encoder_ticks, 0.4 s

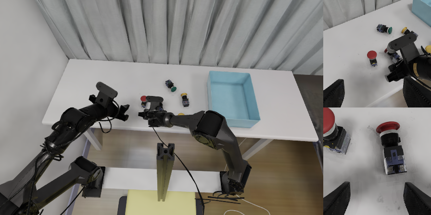R joints 60 123 -77 -47 39 97, 318 47 55, 57 3 -82, -3 -100 -6, 63. L joints -27 47 -45 1 43 2, 224 180 292, 70 -34 -62, -48 -87 -7, 66. Camera -184 7 922, 53 1 -85, 4 -100 1
2736,3448,1169,1508,2497,3153,63,1740,2578,1535,2058,2540,2067,66

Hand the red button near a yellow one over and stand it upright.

2740,3416,1175,1481,2551,3155,62,1749,2615,1535,2022,2479,2077,66
